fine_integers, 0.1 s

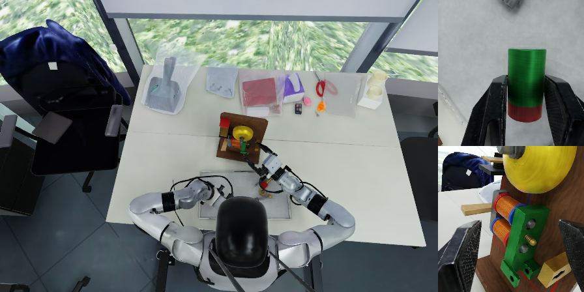R 333 -47 199, 69 73 1, 71 -68 19, 60. L 192 62 55, 7 -40 -91, -77 56 -30, 26. Camera -33 51 1038, 41 2 -91, 4 -100 -1
33253,-4684,19889,-17054,-9322,-18726,5961,19241,6170,5464,12915,-26691,6036,2568

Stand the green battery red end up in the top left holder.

33235,-4665,19899,-17058,-9319,-18727,6016,19023,6042,5764,12791,-26638,6086,1213
